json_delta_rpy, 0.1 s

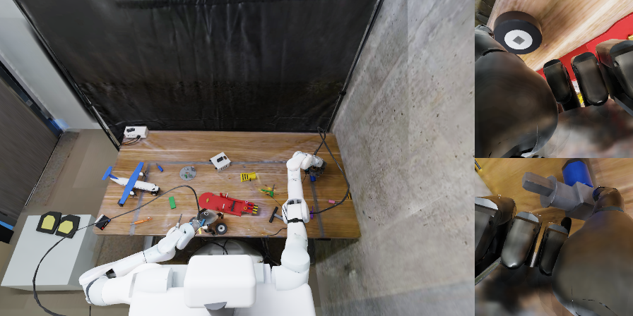R 661 -522 66, -17 -8 -98, -40 92 -1, 42, tips -30 -136 240, -29 -189 242, -7 -144 142, 13 -146 138, 32 -150 128. L 333 48 50, -7 -25 -97, 97 -26 0, 82, tips -44 123 234, -45 220 234, -12 152 144, 5 158 133, 24 162 123. Camera -106 -29 1373, 55 -2 -83, -2 -100 2

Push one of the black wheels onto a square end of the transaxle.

{"right": {"position": {"x": -0.5, "y": -0.5, "z": -2.8}, "grip": 0.45}, "left": {"grip": 0.89}}
